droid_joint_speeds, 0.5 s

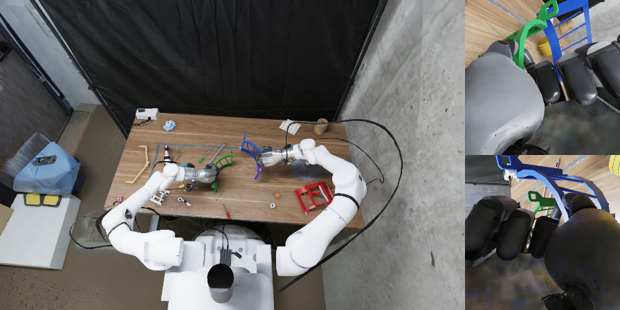R joints 56 -46 -150 -82 -79 -6 -57, 589 -142 195, 78 36 -51, 36 -93 -10, 6, tips -65 -155 226, -65 -167 226, -31 -138 134, -12 -143 127, 7 -146 125. L joints 28 63 50 -102 131 -7 46, 540 115 128, 90 -26 -34, -26 -96 4, 7, tips -47 162 216, -48 177 217, -18 147 127, 0 153 117, 17 159 112. Camera -125 -11 1378, 51 2 -86, 5 -100 1

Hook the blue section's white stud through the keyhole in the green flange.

[-0.14, 0.17, 0.11, 0.20, -0.16, 0.21, -0.17, 1.00, 0.000, 0.000, 0.000, 0.000, 0.000, 0.000, 0.000, 0.000, 0.000, 0.000, 0.000, 0.000, 0.000, 0.000, 0.000, 0.00, 0.00, 0.00, 0.00, 0.00, 0.00, 0.00, 1.00, 0.000, 0.000, 0.000, 0.000, 0.000, 0.000, 0.000, 0.000, 0.000, 0.000, 0.000, 0.000, 0.000, 0.000, 0.000]
